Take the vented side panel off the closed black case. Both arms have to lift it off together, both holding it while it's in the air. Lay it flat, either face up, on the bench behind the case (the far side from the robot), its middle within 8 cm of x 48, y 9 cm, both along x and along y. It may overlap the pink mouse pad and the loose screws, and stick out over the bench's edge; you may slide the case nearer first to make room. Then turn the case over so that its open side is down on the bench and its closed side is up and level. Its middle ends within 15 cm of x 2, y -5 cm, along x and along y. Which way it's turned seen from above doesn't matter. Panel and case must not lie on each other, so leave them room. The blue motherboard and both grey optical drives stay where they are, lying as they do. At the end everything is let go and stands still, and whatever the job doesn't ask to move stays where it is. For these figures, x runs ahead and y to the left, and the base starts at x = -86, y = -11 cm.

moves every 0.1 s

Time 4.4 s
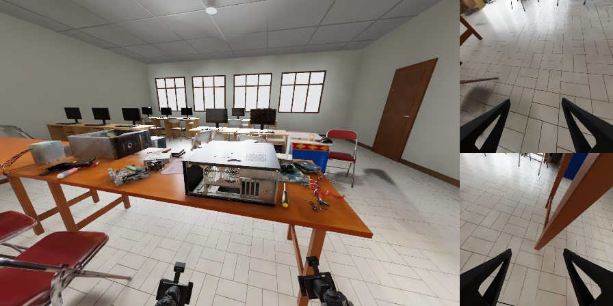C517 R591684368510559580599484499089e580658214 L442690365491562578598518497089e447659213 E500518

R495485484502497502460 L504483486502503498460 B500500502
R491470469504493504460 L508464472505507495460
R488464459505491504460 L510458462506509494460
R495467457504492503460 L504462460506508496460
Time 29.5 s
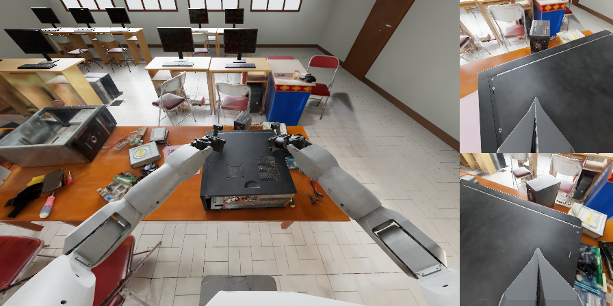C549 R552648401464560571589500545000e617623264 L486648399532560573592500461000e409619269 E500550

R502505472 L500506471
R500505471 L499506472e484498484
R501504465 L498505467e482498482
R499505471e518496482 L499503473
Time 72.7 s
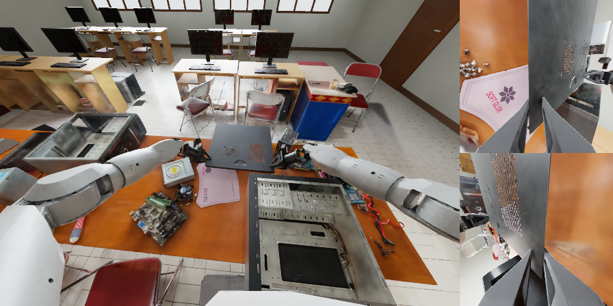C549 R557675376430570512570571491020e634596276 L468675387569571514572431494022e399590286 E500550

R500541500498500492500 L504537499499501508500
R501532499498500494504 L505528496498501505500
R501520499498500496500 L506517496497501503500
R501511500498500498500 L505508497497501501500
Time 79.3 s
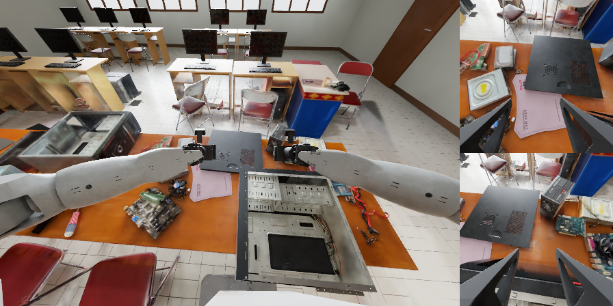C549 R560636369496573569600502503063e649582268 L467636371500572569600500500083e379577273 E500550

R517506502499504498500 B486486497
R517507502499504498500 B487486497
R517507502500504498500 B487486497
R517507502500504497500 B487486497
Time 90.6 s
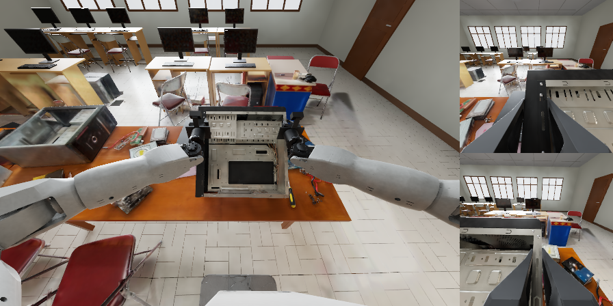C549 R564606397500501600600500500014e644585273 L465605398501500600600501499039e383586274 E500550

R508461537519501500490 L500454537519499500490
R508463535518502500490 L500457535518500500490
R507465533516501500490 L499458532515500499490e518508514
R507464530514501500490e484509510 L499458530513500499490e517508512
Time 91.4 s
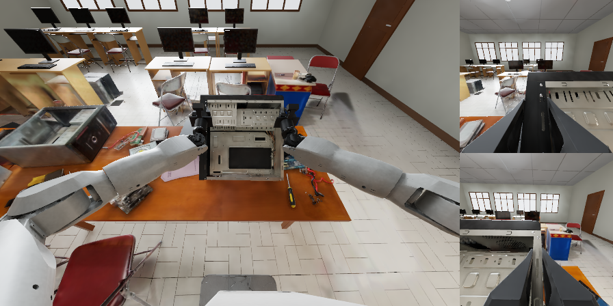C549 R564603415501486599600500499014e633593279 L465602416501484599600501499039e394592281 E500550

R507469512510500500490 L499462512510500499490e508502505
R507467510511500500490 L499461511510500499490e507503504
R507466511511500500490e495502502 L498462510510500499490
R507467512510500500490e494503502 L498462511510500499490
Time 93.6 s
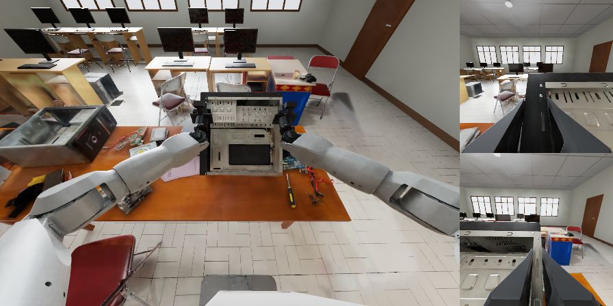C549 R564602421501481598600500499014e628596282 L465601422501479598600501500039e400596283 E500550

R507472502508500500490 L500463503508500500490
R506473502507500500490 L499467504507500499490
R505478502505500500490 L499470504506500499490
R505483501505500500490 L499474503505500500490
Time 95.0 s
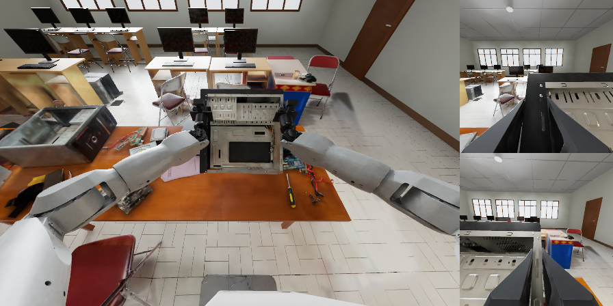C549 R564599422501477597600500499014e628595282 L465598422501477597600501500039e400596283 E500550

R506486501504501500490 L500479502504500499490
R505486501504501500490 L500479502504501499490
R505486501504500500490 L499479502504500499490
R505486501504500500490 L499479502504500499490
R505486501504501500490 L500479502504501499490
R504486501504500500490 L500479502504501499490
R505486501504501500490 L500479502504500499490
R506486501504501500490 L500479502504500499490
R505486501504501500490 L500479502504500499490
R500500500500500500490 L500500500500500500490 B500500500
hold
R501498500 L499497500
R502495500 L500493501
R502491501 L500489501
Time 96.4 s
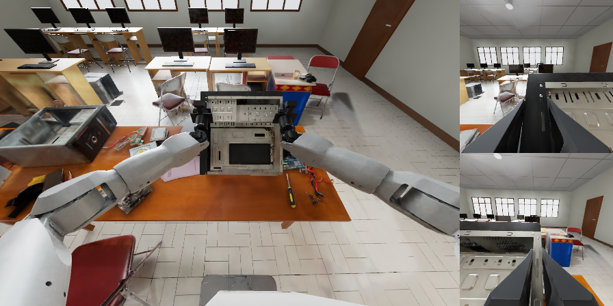C549 R564601422500479598600499500014e628596282 L465601422500478598600501500039e400597283 E500550

R502491501 L500488501
R501491501 L500488501
R502488504505500500490 L500484505505500500490
R502484507508501501490 L500480509508501500490
R502483508510501501490 L500478511509501500490
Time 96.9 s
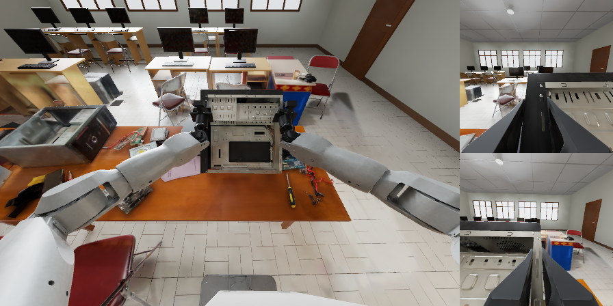C549 R564599423501474597600500499014e626596283 L465599423501473596600501500039e401597284 E500550

R502484509510501501490 L498478512509500499490
R502489500508501500490 L500484502508500499490
R501494491506501500490 L499489493507500499490
R501499485505500501490e503511490 L502493486506501500490e498509491
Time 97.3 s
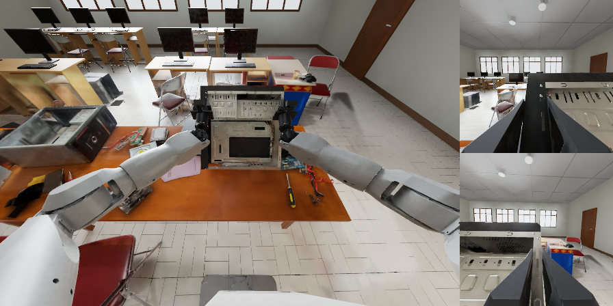C549 R564595423501464593600499498014e625597284 L465595424501465594600501500039e403598285 E500550

R500504483504500501490e503514487 L502498484505501499490e498512489
R500508482504500501490 L501503483505501499490
R500509483504500501490 L501504483504501499490
R500502475506499500490 L502498476507501499490
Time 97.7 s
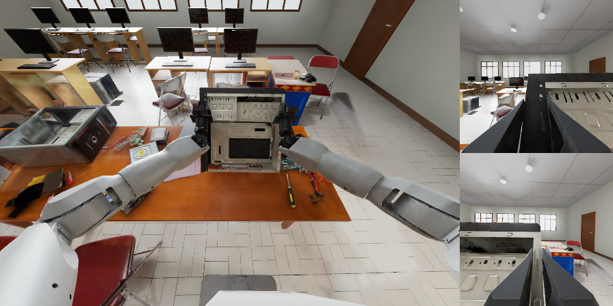C549 R564596417502458591600500498014e626602280 L465595417501458591600501500039e402602281 E500550

R501502467508500500490 L503499468508501499490
R500504461508500500490e507522473 L503500463509501499490e494520476
R501506462507500500490e504528470 L502502464507501499490e496525472
R501510458508500500490e503530467 L499506460508501499490e497527469
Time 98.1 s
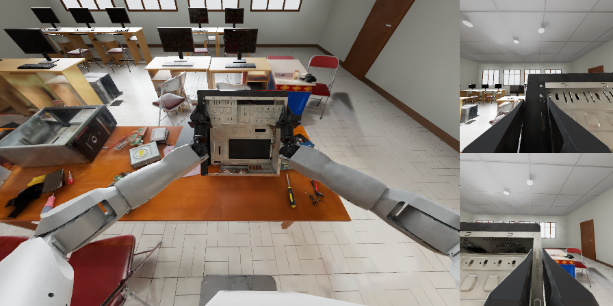C549 R564594404501447585600500498014e628607273 L465593405500447585600501500039e399607274 E500550

R500512454510500500490 L502509457510502499490
R499513468506500500490 L503509471506502499490
R501514472504500500490e496524473 L502510475504501499490e505523476
R502515468506500500490e493531467 L501511469505501499490e507529469
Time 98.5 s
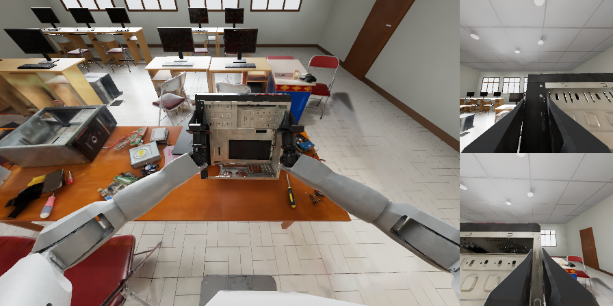C549 R564593393501438578600500499014e628614265 L465593394501437578600501500039e399614266 E500550

R501516469505500500490e492530468 L501513470505500499490e509529470
R499518467505500500490e492527468 L503515468505501499490e508526470
R501521467504500500490 L502517469504501499490
R500522466504500501490 L503519468504501499490
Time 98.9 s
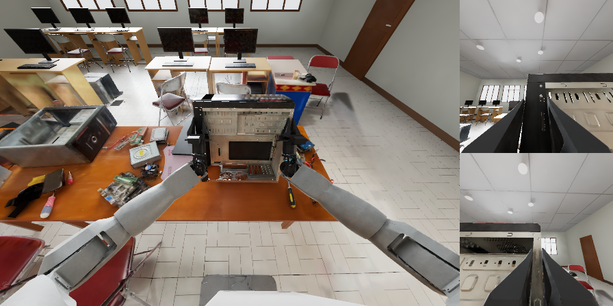C549 R563594383501430571600500499014e626622256 L464594383501429571600501500039e401622257 E500550

R500523467504500501490e489524466 L502519469503501499490e511524468
R500525468e487527461 L502521470e513527462
R501527467e489526457 L501524468e511526458
R500529464496501501490e494521456 L502526465497500498490e508521458
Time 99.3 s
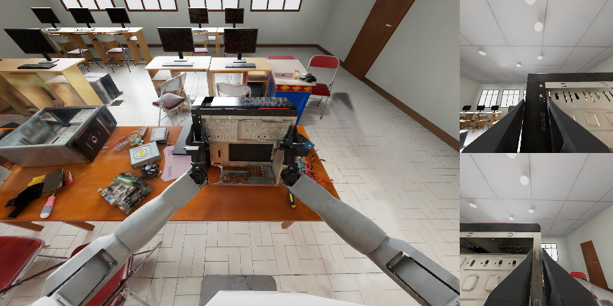C549 R564595371500424565600500500014e622630245 L464595373501425566600501499039e404629247 E500550

R500531466494501501490 L502528466496500498490
R499533470493501501490 L502530469494501499490
R500534472492501501490e491516458 L501530471494501499490e509516457
R500533477491501501490e486518456 L500527475493500499490e516519456
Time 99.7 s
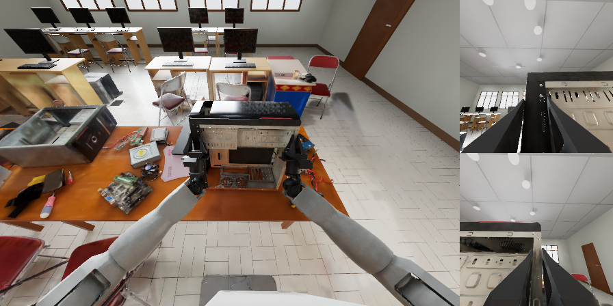C549 R563598358498422563600499501015e622634232 L464598360502423564600501498039e404633234 E500550

R502532479490502502490e485517457 L501528477492499499490e517519457
R501533482488503503490 L502529479491499498490
R501531484488502502490 L503527482490500498490
R501530485489502501490e489509465 L502525484490500499490e511509466
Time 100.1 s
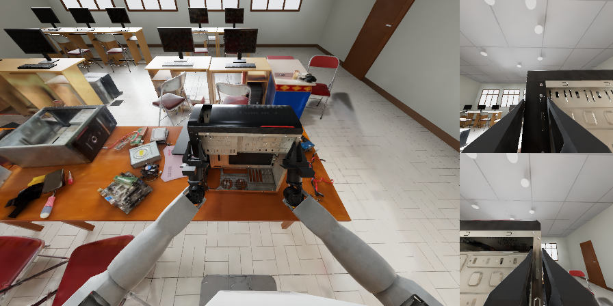C549 R563600352500424565600500500015e618638223 L464600353501425566600501499039e408638225 E500550

R501530485489501501490e484511461 L501524483491500499490e516511463
R502528489490502503490 L501525487492499498490
R500523493490502504490 L503519491492500498490
R501518496490502501490e494503480 L502513494492500499490
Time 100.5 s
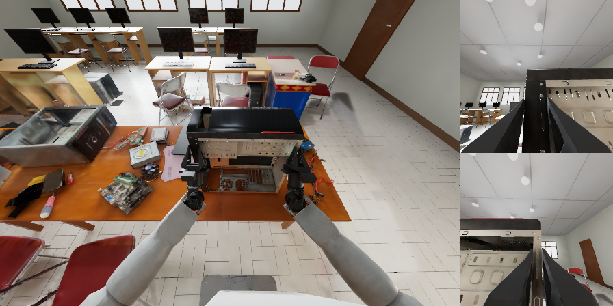C549 R563601347499426568600499500015e614641214 L464601349501427569600501499039e411641215 E500550

R501515493490501501490e493503477 L501510493493500499490e508504480
R501513491491501502490 L502509490493501499490e511505477
R500511491491501503490 L500507489493500498490
R502509492492501503490 L504506489494500498490
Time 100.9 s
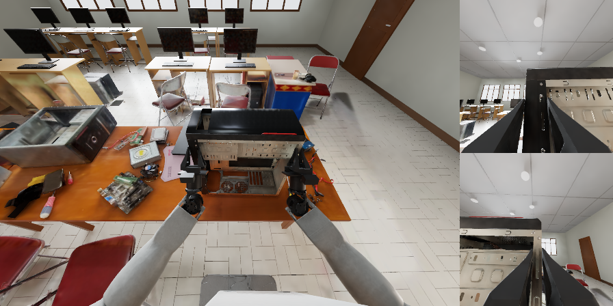C549 R563601344500430571600499499015e612642209 L464601346501431572600502499039e413642210 E500550

R501510494493501503490e499499486 L502507493495501498490
R500511497494501502490e497500489 L502508496496501498490
R500511499495500502490 L501509498496500498490
R500512499495500502490 L501509498497500498490
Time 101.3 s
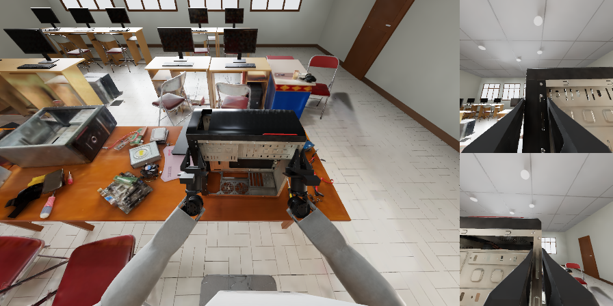C549 R563601343500430572600499499015e612642207 L464601345502432573600501499039e413641209 E500550

R500512499495500502490 L501509498497500498490
R500511499495501503490 L501509498497500499490
R500511499495501503490 L501509498497500499490
R500511499495500502490 L501509498497500499490
R500511499495500502490 L501509498497501499490
R500511499495500502490 L501509498497501498490
R500512499495501503490 L501507499497500498490
R500512499495501503490 L501507499497500498490
R500512499495500502490 L501507499497500498490
R499511499495500502490 L501507498497500499490
R500511499495501502490 L501507498497501499490
R500512499495501502490 L501506499497501499490
R500511499495500502490 L501506499
R500511499495500502490 L501506499
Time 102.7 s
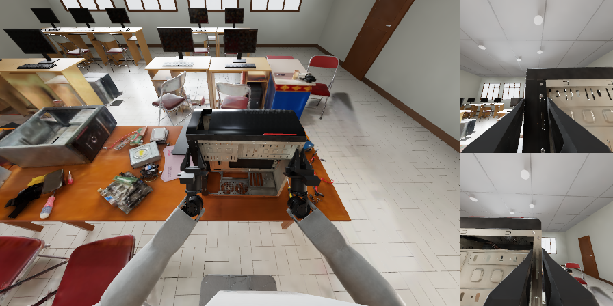C549 R564601343500430572600499499015e612642207 L465601345501432573600501499039e412641209 E500550

R500512499495501502490 L501507499
R500512499495501503490 L501507499
R500511499495500502490 L501506499 B495500500
R499511499495500502490 L501506499 B490500500
R500512499495501502490 L501506499 B485500500
R500512499495501502490 L501507499 B482500500
R500511499495500502490 L501506499 B480500500
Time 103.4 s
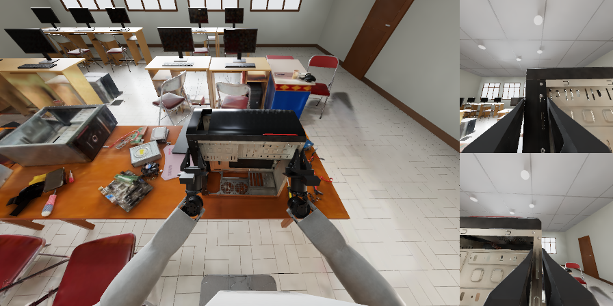C549 R563601343500430572600499499015e612642207 L464601345501432573600501499039e412641209 E500550

R500511499495500502490 L501505499 B480501500
R500511499495500503490 L501505499 B485501500
R500511499495500503490 L501505499 B490501500
R500510499495500503490 L501505499 B495501500
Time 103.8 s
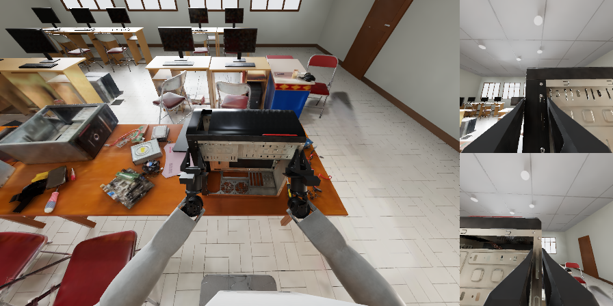C549 R563601343500431572600499499015e612642207 L464601345501432574600501499039e412641209 E500550

R500510500495501503490 L501504499
R500510500495501503490 L500503500
R500510500495500502490 L500503500
R500510505495500502490 L500503505 B493501500
R500510510495501502490 L500503510 B488501500
R500510513495501503490 L499502514 B484501500
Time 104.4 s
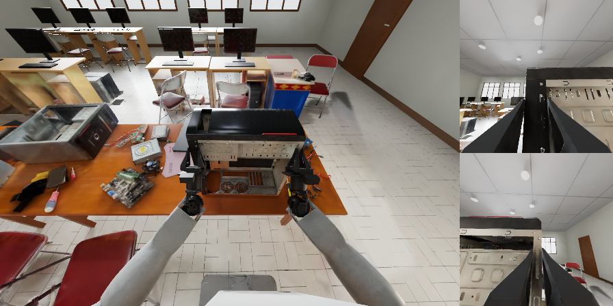C549 R563601344500431572600499500015e612642208 L464601345501433574600501499039e412641209 E500550

R500511514496501502490 L499503515 B481501500
R500511514496501502490 L499502515 B480501500
R500511515495500502490 L499502516 B480501500
R500511515495500502490 L499502516 B480501500
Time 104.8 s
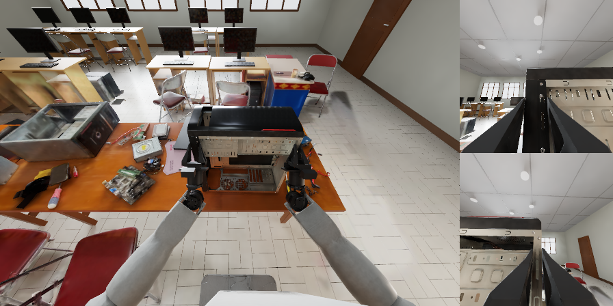C549 R564601350500430572600499499015e610643213 L465601351502432574600501499039e414642214 E500550

R500511514495500502490 L499502515 B480501500
R500511509495501502490 L499502510 B485500500
R500511504495501502490 L499503505 B490500500
R500511501495500502490 L500502502 B495501500
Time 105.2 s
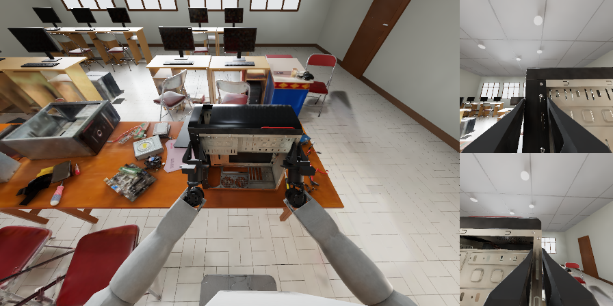C549 R563601353500430572600499499015e610643215 L464601354502433574600501499039e414642217 E500550

R500511501495500502490 L500502502
R500511501495500502490 L500502502
R500511501495500502490 L500502502
R500510501495500502490 L500502502
R499517495495500502490 L499508497
R499523490495500502490 L499514491
R499523481496500502490 L499514482500499499490
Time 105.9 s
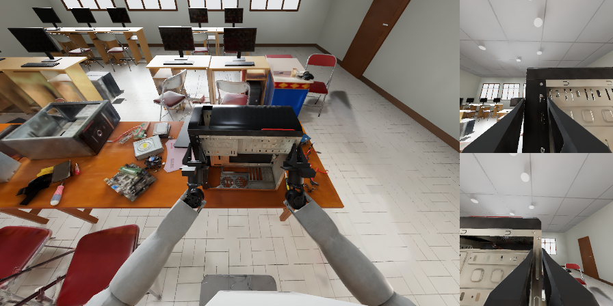C549 R563602350500429571600499499015e610643213 L464602351502431572600501498039e414642215 E500550

R499522477496501502490 L499513477500499499490
R499521470497501502490 L499512471501499500490
R498519465499500502490 L498511466503500500490
R497521462499500502490e491500459 L498514463503499499490e511502462
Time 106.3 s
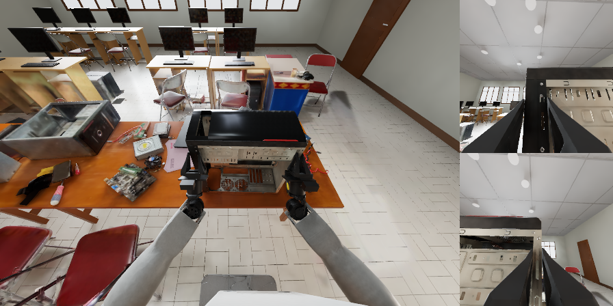C549 R564603341500426567600499499014e610643206 L465603342501428569600500498039e414642207 E500550

R498523463498500502490e487500457 L498516464502499500490e515502460
R499526463495501503490 L500520463
R499527463492501503490 L499521464496499500490
R499526474491500502490 L498520475494499500490
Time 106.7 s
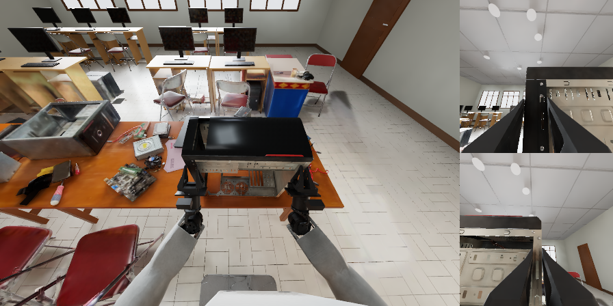C549 R563604325500422563600500499014e606643191 L464604326501423564600500498039e418642192 E500550

R499528473490500502490 L498522474494499500490e506493464
R499531470490501502490e493490456 L498523471494499500490e510492459
R499530474490501502490e490492460 L499523474494499500490
R500533474488502503490 L499527475492498500490
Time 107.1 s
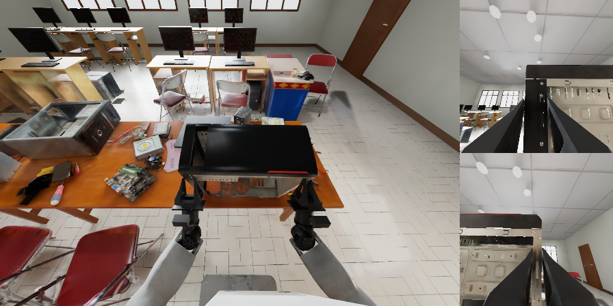C549 R563606314499422563600499500015e605640179 L464607315502424565600500497039e419639180 E500550

R499536472486502503490 L498530474490498500490
R499536475486501502490 L498530475490498500490
R500538473485501502490 L499532474489498500490
R500540471484501502490e497480457 L499534473488498501490
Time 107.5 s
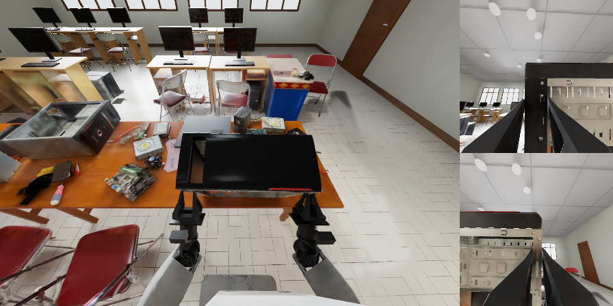C549 R563610303499425566600499500015e605636168 L464611304502427568600500497039e419635169 E500550

R500539474485502502490e494482461 L498533476488498501490e507484464
R499543474485502502490 L498537477488498501490e510484465
R500547475484502502490 L497541477488497500490
R500541483485502502490 L498536485489497500490
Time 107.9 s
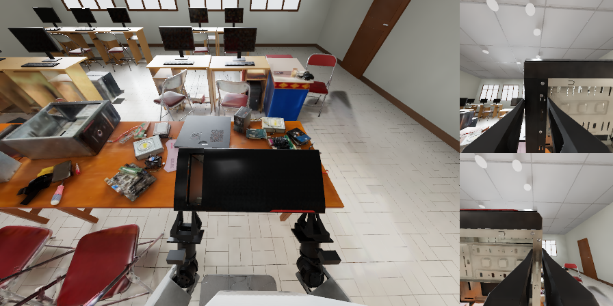C549 R563615294499428569600499501015e604631157 L464616294503430571600501496039e421630158 E500550

R500544481485503502490 L497539485488497500490
R499549476484503502490 L497543482488497501490
R499544481485502502490 L496539486489497501490
R498549480485502502490 L496544486488497501490
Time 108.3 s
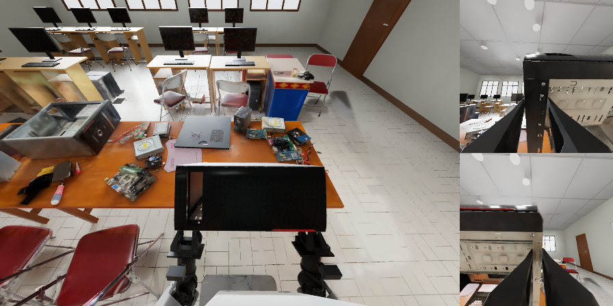C549 R564623287500432574600500500014e602627150 L464625286503435576600501496035e422625151 E500550

R497550478487501501490 L495543485490496500490
R496539483488501501490 L497528488494498500469
R495540479489501501490 L502518484498500501490
R496540474492501502490e526487500 L502520481499500501500
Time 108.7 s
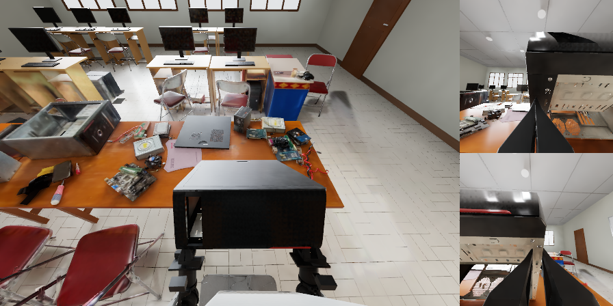C549 R563634281502438578600500497015e602624148 L463639280498442582600498501000e422623148 E500550

R497531479493500502490e526489503 L502514488
R500530492494498501490 L499515503500502502500
R500528503497500501490 L499514513502500501500
R501531508 L501516517504501501500
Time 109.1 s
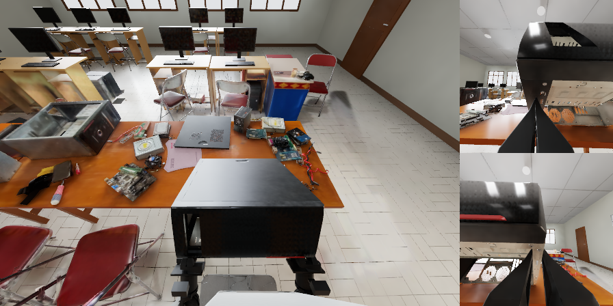C549 R562643280500439579600499500015e610625153 L463647279499444583600499500000e413624154 E500550

R502532509498501502490 L501517516504501502500
R502535506497501503490 L501520515504501501500
R502539506497502503490 L502524514504501500500
R502540510497502503490 L501524519504501500500
